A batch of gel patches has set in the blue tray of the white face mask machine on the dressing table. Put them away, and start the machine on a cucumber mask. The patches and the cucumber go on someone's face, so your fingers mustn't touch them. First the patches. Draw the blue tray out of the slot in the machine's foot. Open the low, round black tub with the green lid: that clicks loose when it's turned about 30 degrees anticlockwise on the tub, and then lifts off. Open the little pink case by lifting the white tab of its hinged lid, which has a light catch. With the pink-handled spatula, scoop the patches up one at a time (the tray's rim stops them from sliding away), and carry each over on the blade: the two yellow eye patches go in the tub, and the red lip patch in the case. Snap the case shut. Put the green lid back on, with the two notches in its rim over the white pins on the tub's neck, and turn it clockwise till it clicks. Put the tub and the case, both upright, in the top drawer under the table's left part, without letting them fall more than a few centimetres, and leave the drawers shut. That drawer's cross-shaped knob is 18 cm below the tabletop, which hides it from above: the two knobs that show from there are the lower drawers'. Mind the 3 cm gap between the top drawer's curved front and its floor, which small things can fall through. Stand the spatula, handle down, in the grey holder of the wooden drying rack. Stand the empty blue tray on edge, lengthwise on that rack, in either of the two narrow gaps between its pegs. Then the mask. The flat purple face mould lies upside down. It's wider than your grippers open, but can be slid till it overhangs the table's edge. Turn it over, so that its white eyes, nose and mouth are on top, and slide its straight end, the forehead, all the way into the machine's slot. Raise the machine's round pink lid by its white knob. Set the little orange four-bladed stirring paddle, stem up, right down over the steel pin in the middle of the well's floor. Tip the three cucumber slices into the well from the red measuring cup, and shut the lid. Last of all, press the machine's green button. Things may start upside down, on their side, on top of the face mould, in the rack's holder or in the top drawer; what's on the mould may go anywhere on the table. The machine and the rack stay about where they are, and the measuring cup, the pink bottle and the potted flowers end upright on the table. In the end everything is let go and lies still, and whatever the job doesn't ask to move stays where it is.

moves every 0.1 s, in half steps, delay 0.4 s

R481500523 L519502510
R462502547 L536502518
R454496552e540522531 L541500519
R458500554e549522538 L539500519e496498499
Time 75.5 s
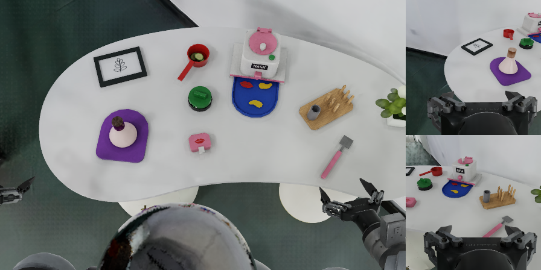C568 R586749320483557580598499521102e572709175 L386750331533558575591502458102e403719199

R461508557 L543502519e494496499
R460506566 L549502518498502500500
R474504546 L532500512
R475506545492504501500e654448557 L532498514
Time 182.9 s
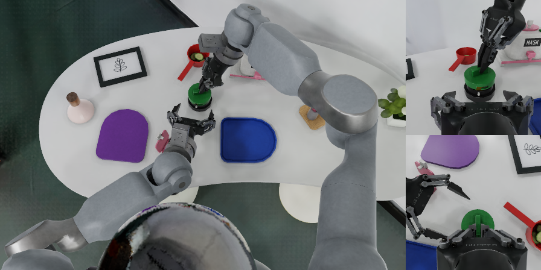C568 R499772396463593495483499599010e571675328 L497779389515548586598501483095e409737272

L511506495498476498500
L504510501498476500500
L499508508500472500500e557500523
L501506506500480500500e536496528
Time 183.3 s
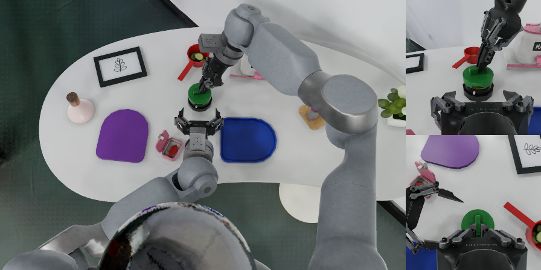C568 R499772396463593495483499599010e571675328 L500779388498547588600501502095e424742271

L502504504
L498506500
hold
hold
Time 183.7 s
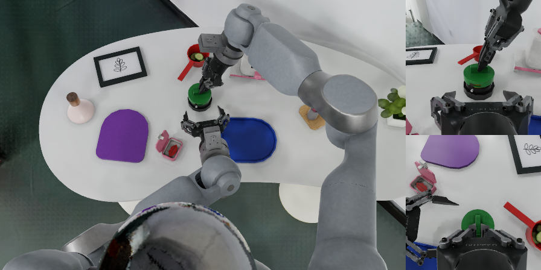C568 R499772396463593495483499599010e571675328 L501779388483548586598501520095e436744272

hold
R500504502
R500510502500498498491
R500512500
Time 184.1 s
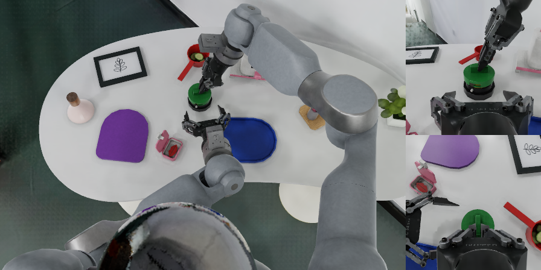C568 R499772396463593495483499599010e571675328 L501780388481548585598501521095e438743273

R500508498
R502508498
R500510500
R500512498
R500512500
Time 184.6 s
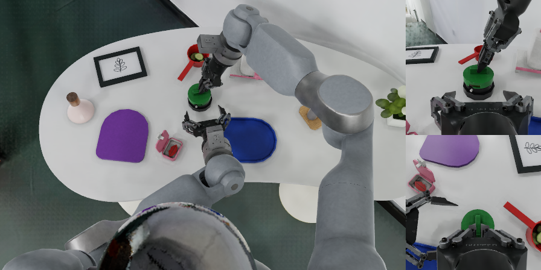C568 R499774396464593495482499598010e569676328 L501780388481548586598501521095e438743274

R502514500
R500510500e504512498
R500510500
R498510498
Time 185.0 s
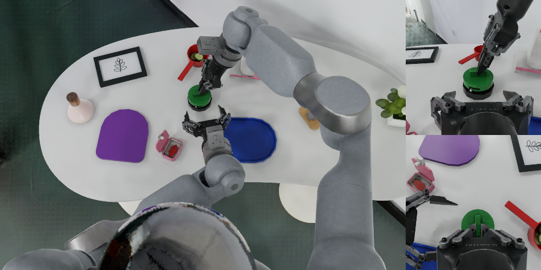C568 R499776396464593494482499598010e569677328 L501780388481548586598501521095e438743274

R500508498
R500500500
hold
hold
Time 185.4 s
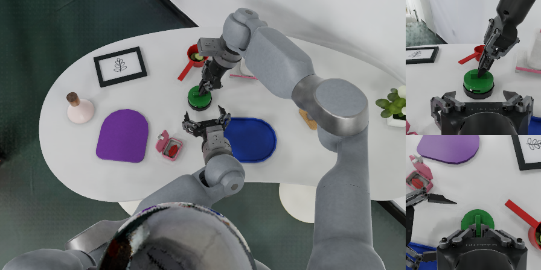C568 R499777397464593495482499598010e568679328 L501780388481548586598501521095e438743274

hold
L498510516
L494518531
L490518534
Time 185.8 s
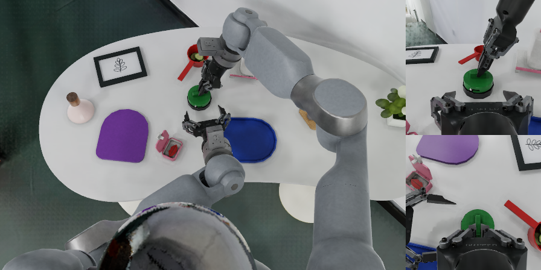C568 R499777397464593495482499598010e567679328 L501780388481548586598501521095e438743274

L495512521e491490527
L498510516e489490528
L496506519
L494510517
L496510513
